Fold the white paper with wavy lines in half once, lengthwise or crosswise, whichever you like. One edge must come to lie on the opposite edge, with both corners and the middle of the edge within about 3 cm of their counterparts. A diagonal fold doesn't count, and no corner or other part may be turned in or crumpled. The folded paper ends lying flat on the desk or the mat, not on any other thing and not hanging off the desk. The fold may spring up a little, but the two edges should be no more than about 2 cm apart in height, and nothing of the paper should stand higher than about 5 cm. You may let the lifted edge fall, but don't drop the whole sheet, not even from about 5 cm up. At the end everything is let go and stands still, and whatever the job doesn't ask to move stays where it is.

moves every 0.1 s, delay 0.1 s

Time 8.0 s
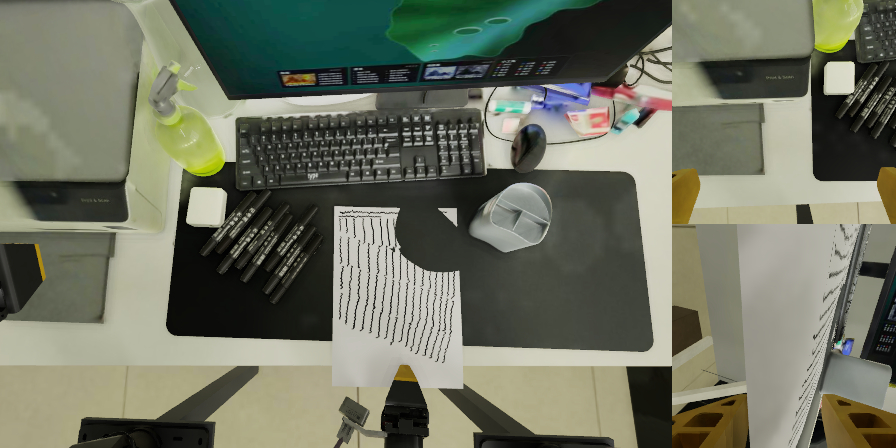C579 R527668224509534594494406534032 L416592263501588547600501496094

R491494497504498507492
R492496497502498504500
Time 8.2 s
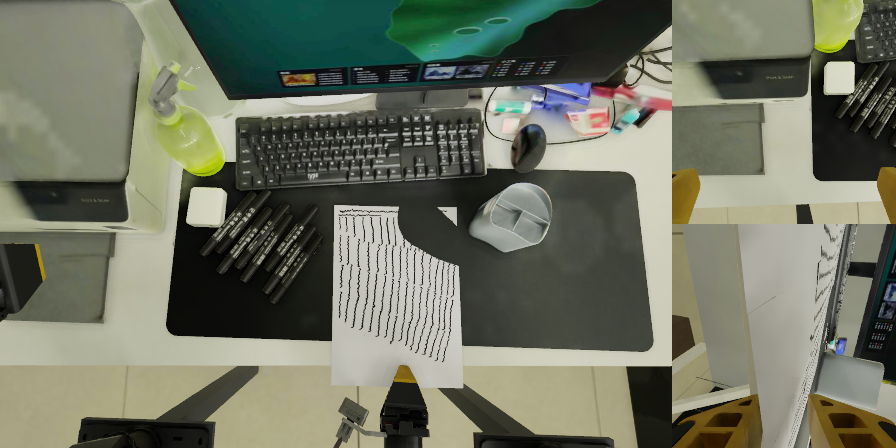C579 R526667224507531595497405531021 L416592263501588547600501496094

R494498496501498503500
R495498496501498502500
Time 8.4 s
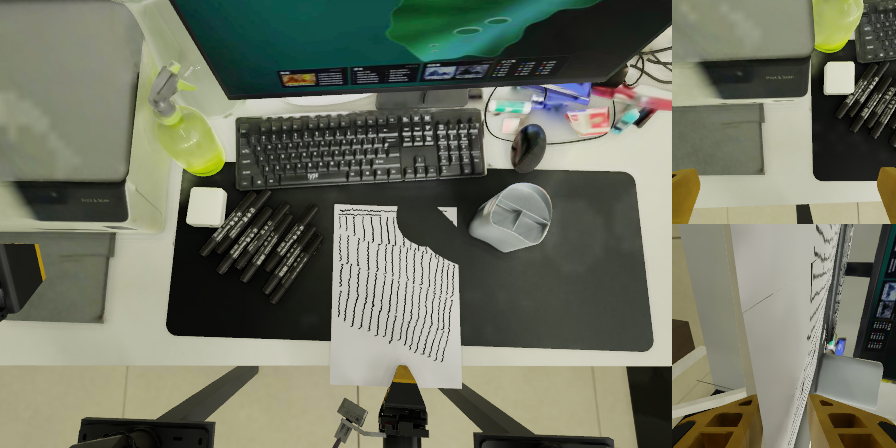C579 R526667224507530595499405530021 L416592263501588547600501496094

R496498497501498501480
R497499498501499501480
